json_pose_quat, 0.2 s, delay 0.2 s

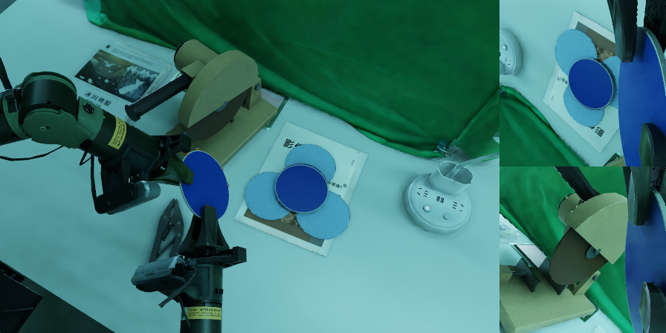R 271 -93 242, 86 51 5, 38 -70 61, 11. L 299 -42 280, 30 -52 -80, -39 70 -60, 3. Camera 106 -265 829, 41 23 -88, 50 -87 1
{"right": {"position": [0.271, -0.093, 0.242], "rotation": [0.041, 0.571, 0.386, 0.724], "gripper": 0.011}, "left": {"position": [0.299, -0.042, 0.280], "rotation": [0.085, -0.243, 0.917, -0.303], "gripper": 0.003}}

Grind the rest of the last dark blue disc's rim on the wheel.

{"right": {"position": [0.275, -0.091, 0.240], "rotation": [0.039, 0.573, 0.386, 0.722], "gripper": 0.000}, "left": {"position": [0.299, -0.043, 0.280], "rotation": [0.085, -0.243, 0.918, -0.303], "gripper": 0.000}}
